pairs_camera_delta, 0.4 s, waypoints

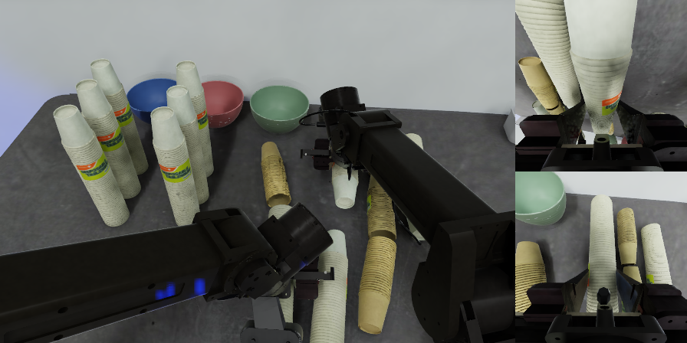R 182 -22 748, 20 12 97, 98 4 -21, 46. L 32 169 573, 18 33 92, -98 3 18, 50. Camera 607, 0 -68 -73

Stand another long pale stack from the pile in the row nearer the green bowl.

R: position x=+0 y=-2 z=-4 rotation rx=-0.3 ry=+0.2 rz=-0.2 grip=-10 | L: position x=-2 y=+1 z=-3 rotation rx=-0.2 ry=-0.3 rz=+0.3 grip=-10
